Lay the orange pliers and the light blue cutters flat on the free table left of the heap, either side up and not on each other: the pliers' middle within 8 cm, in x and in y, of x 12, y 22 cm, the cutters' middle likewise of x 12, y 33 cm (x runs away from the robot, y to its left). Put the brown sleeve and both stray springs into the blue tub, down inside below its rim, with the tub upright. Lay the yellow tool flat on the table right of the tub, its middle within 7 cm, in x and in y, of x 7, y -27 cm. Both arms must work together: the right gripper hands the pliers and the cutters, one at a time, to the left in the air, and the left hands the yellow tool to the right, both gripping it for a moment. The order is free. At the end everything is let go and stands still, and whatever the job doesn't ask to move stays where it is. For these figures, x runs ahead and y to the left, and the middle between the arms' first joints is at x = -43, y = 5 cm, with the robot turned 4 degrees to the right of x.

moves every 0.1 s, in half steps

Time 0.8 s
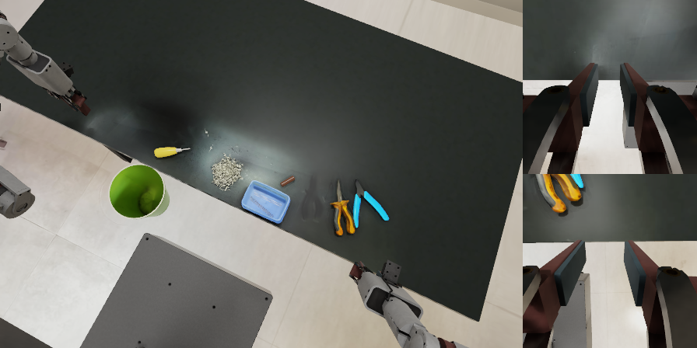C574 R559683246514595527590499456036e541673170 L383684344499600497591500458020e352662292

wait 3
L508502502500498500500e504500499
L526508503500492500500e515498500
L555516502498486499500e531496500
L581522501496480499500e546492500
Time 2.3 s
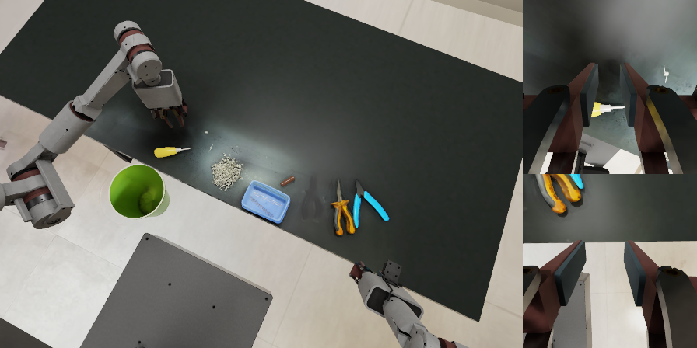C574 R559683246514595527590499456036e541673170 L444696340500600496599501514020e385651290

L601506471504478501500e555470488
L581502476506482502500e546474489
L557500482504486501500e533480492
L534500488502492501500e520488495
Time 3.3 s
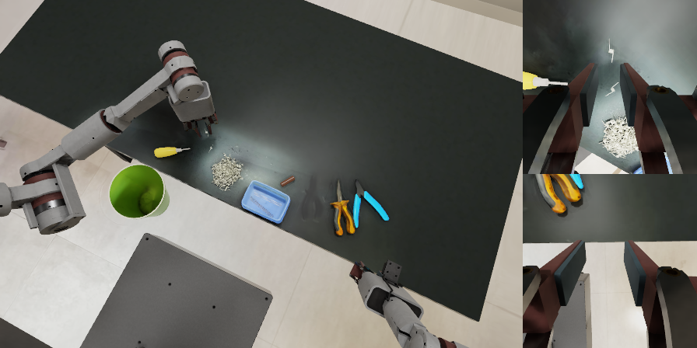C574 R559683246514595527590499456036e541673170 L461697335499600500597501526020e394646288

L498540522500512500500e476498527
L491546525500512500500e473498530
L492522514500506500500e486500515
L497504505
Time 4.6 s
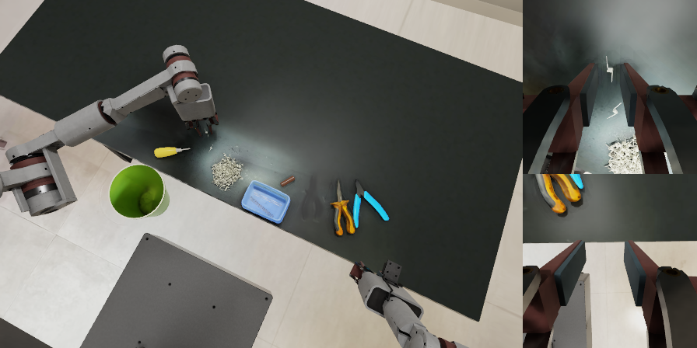C574 R559683246514595527590499456036e541673170 L460705338499600499598501519020e388645296

L499502504
L500504500
L500506500e482494520
L500506500e479492525
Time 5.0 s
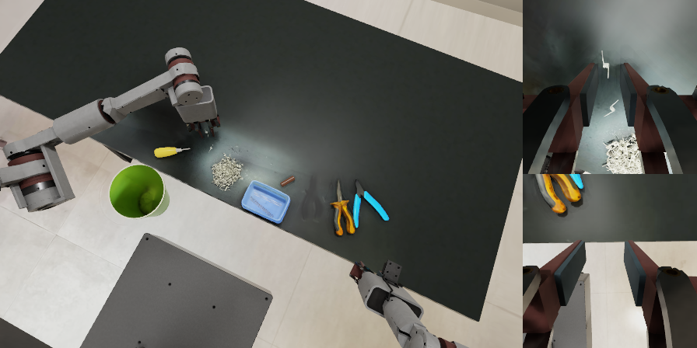C574 R559683246514595527590499456036e541673170 L461705338499600499598501519020e386644298

L494504507
L499504502
L500504500
L500506500e485494517
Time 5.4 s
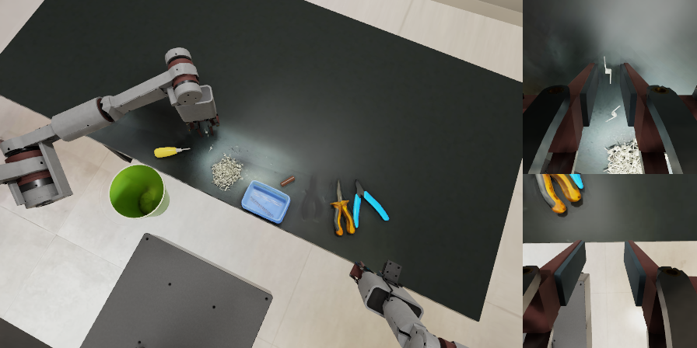C574 R559683246514595527590499456036e541673170 L461706338499600499598501519020e385643300

L500506500e484492521
L497504505
L500500500
L500500500
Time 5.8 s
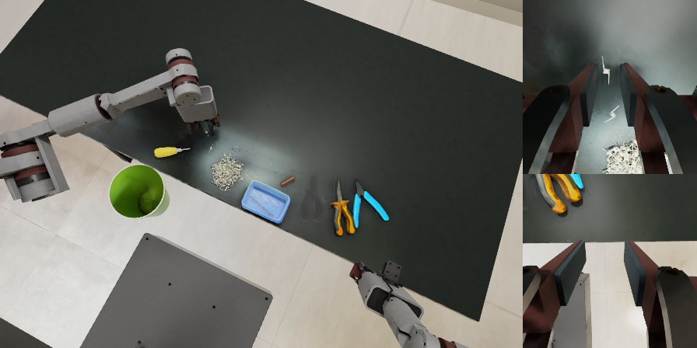C574 R559683246514595527590499456036e541673170 L461706338499600499598501519020e384642302

hold
hold
L500500500500500500480
L500500500500500500480
L498502499500500500490
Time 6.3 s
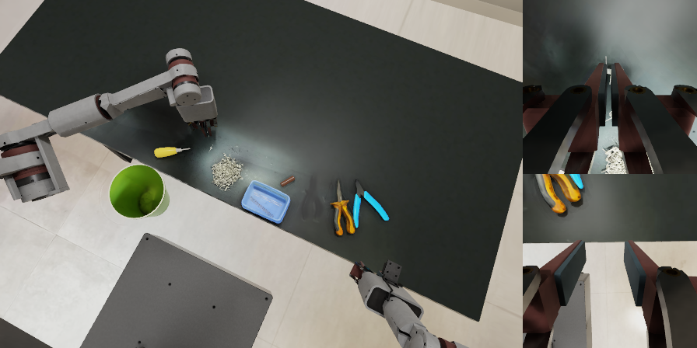C574 R559683246514595527590499456036e541673170 L461706338500600500598500519003e384642302

L500500500
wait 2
L500482500
L500464500
L502450501
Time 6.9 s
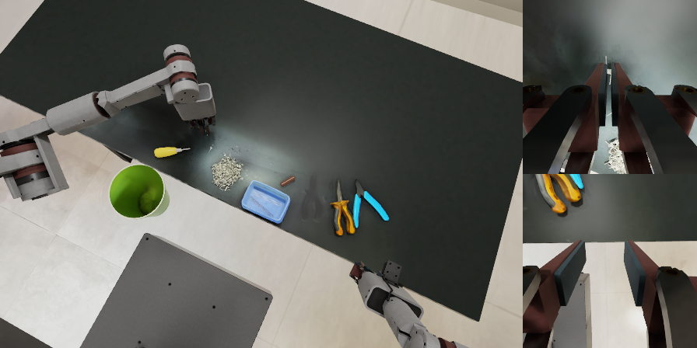C574 R559683246514595527590499456036e541673170 L460702338499600499598501519003e384641303

L502442501
L503446503e497470526
L503452503e494470530
L499474504
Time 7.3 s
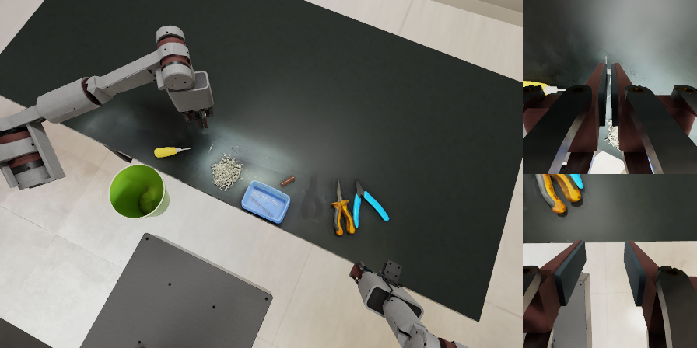C574 R559683246514595527590499456036e541673170 L461692338499600499598501519003e384636307

L501492502
hold
hold
L520502480501510498497e510498494
L572504432503538497497e536492483
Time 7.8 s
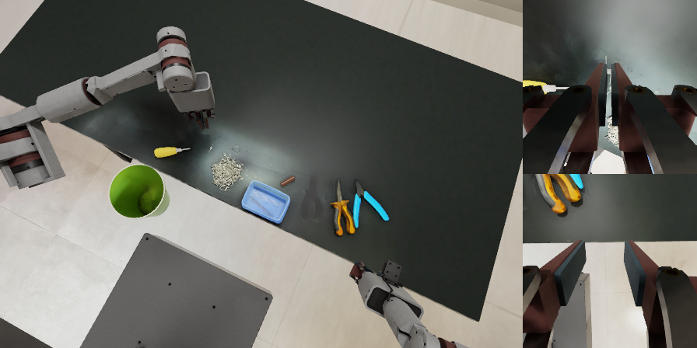C574 R559683246514595527590499456036e541673170 L461692337499600500599501517003e384636307

L623504373504568493497e567482466
L646502330506584491497e583476454
L639498318508586492497e584472448
L611494337508574492497e573472451
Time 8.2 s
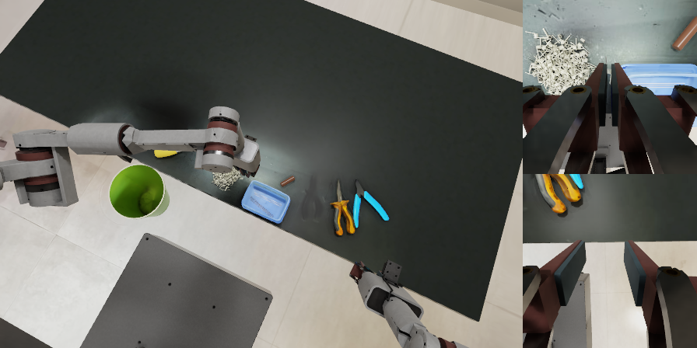C574 R559683246514595527590499456036e541673170 L493692301508600502588494454003e401631298

L567494396505546495497e544482468
L525496461502516499497e518492486
L504498493
hold
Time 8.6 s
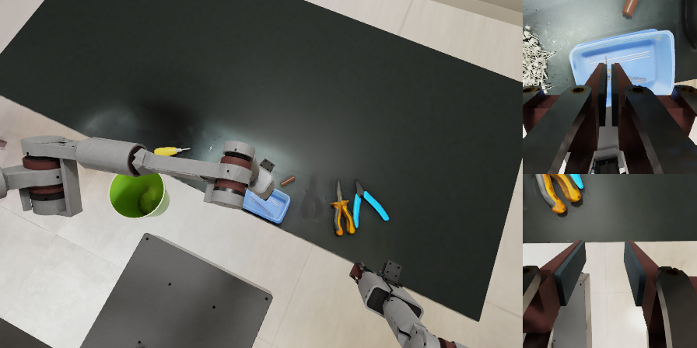C574 R559683246514595527590499456036e541673170 L499692292509600503581494442003e406629294

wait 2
L498510499
L497520497
L495524497e496532476
L495524497e498536470
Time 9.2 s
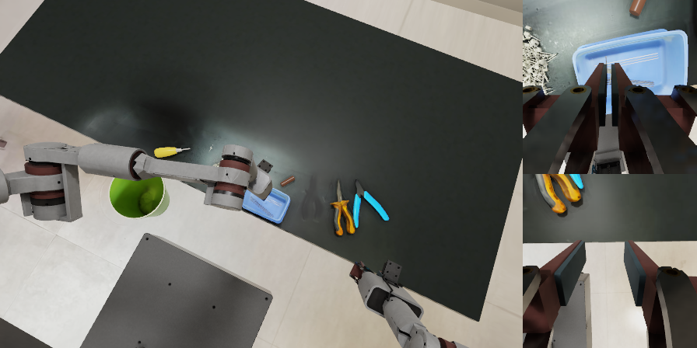C574 R559683246514595527590499456036e541673170 L497695292509600504581495442003e405633292

L499524496
L501524498
L498524499
L498524499e498524475
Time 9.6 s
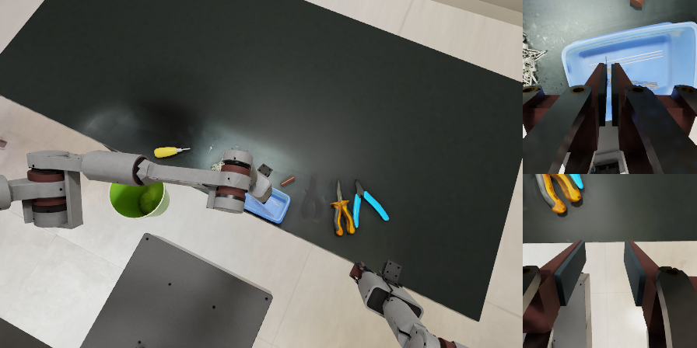C574 R559683246514595527590499456036e541673170 L497700292509599504581495442003e404636289

L501518498e501524471
L500514492
L501508498
L500504500
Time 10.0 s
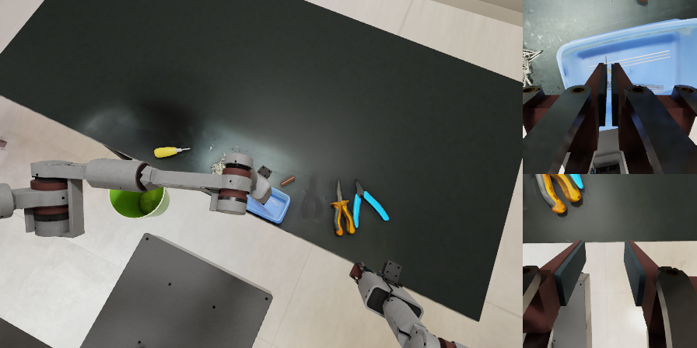C574 R559683246514595527590499456036e541673170 L497703291509600503581495442003e404639286

L500502500500500500514
L500502500500500500512
L500500500500500500509
hold
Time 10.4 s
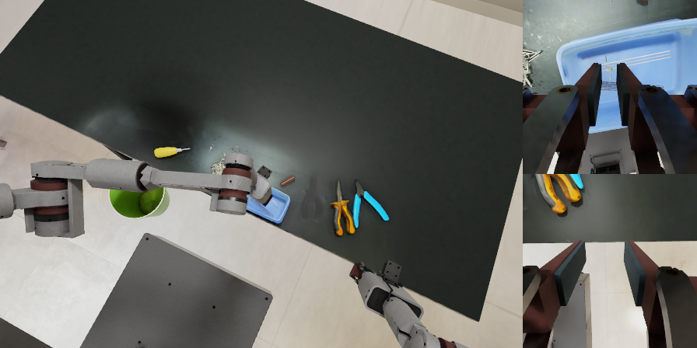C574 R559683246514595527590499456036e541673170 L497703292509600503581495442013e404639286

hold
hold
L500480500500502500506
L500460500500502500506
L502446501
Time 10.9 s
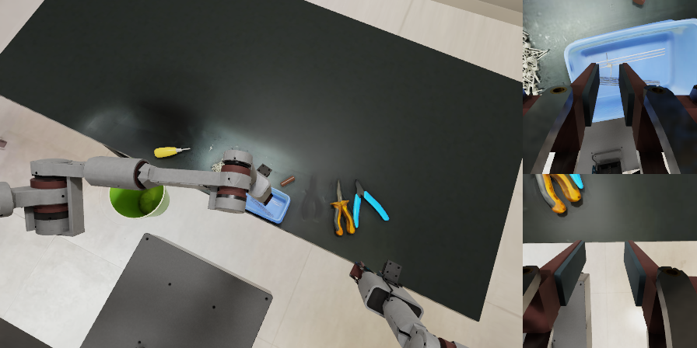C574 R559683246514595527590499456036e541673170 L497699291509600503581495441018e405638287

L502440501
L501446502
L501450502
L502472501
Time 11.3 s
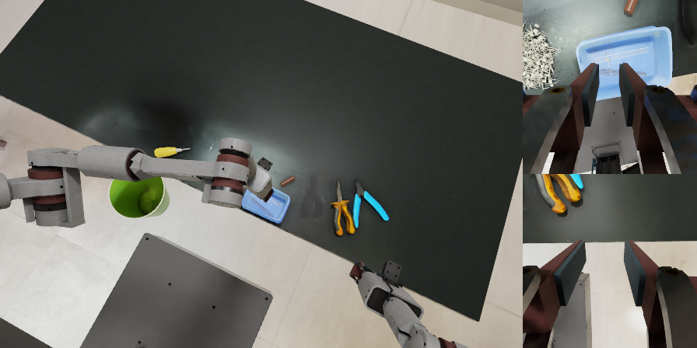C574 R559683246514595527590499456036e541673170 L497687292509600503581494441018e406633290

L501490502
hold
hold
L463522546499498504500e473516518
L377562645495496511500e411542555
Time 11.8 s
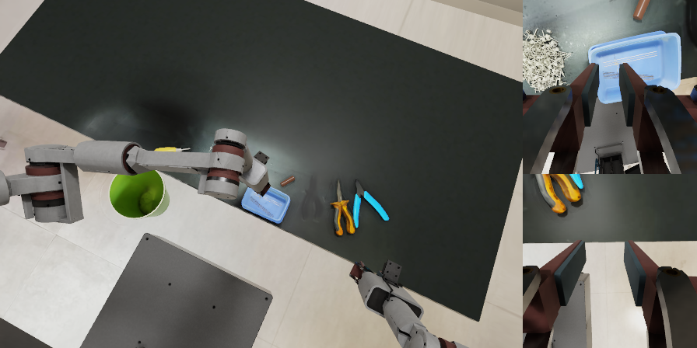C574 R559683246514595527590499456036e541673170 L491690299507600502581495441018e402634293

L302582715493494517500e364556578
L320562678496492515500e380540561
L415526577498494506500e445516527
L484504514
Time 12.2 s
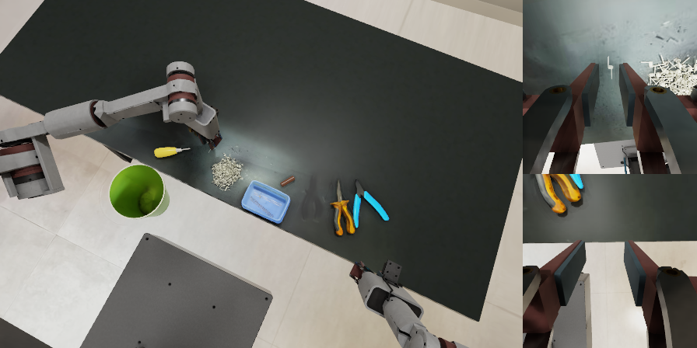C574 R559683246514595527590499456036e541673170 L464700327499600500583501444018e384641303

hold
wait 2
L500512500
L500522500500496500500
L499526498
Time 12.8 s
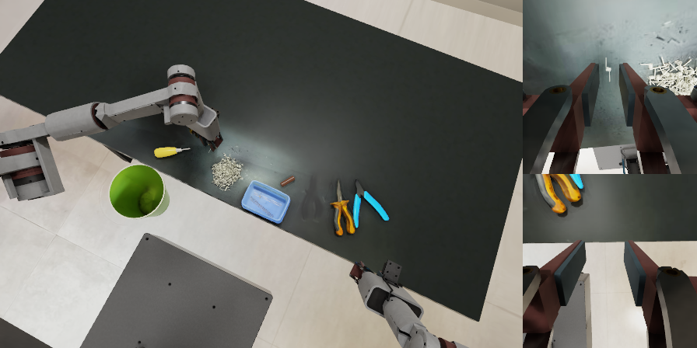C574 R559683246514595527590499456036e541673170 L464702327500600500584500445018e383642303

L499526498
L501520498
L500512500
L500506500
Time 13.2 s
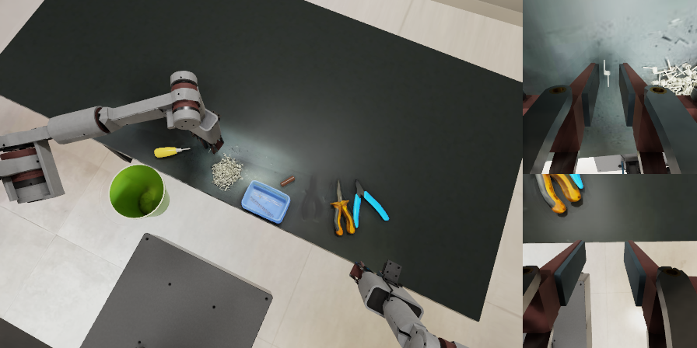C574 R559683246514595527590499456036e541673170 L464706327500600500584500446018e383643302

L500504500
L500502500500500500481
L500502500500498500481
L500500500500500500490
